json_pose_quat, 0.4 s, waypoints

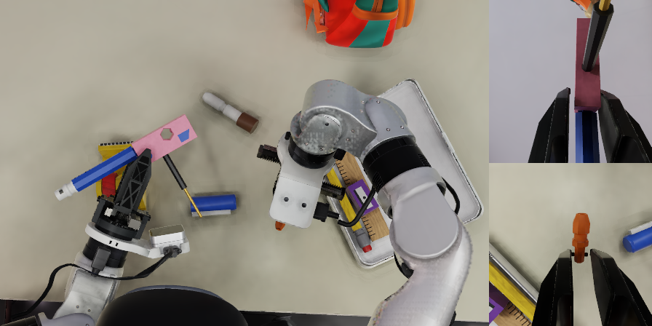R 259 -83 68, -41 18 -89, 23 97 10, 12. L 291 90 122, 89 -33 30, 38 22 -90, 17. Camera 60 -42 913, 28 2 -96, 6 -100 0
{"right": {"position": [0.259, -0.083, 0.068], "rotation": [0.220, -0.102, -0.967, -0.072], "gripper": 0.012}, "left": {"position": [0.291, 0.090, 0.122], "rotation": [0.566, -0.250, 0.537, -0.574], "gripper": 0.017}}

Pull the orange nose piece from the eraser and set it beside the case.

{"right": {"position": [0.273, -0.101, 0.045], "rotation": [0.085, 0.103, -0.991, 0.010], "gripper": 0.000}, "left": {"position": [0.287, 0.087, 0.127], "rotation": [0.567, -0.243, 0.533, -0.579], "gripper": 0.000}}
